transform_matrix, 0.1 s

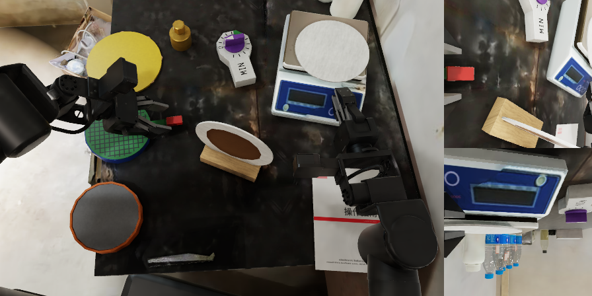R 556 -200 84, 93 34 -16, 15 5 99, 15. L 438 149 42, 30 -68 -67, -91 -41 0, 46. Camera 155 -53 719, 35 9 -93, 25 -97 0
right matrix: -0.339 0.150 0.929 0.556 0.941 0.048 0.336 -0.200 0.006 0.987 -0.158 0.084; gripper: 0.015
left matrix: 0.270 -0.914 0.302 0.438 -0.613 -0.406 -0.678 0.149 0.743 -0.002 -0.670 0.042; gripper: 0.046

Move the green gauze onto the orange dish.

right matrix: -0.338 0.151 0.929 0.556 0.941 0.049 0.335 -0.200 0.005 0.987 -0.159 0.084; gripper: 0.016
left matrix: 0.267 -0.915 0.303 0.447 -0.612 -0.404 -0.680 0.130 0.744 -0.004 -0.668 0.025
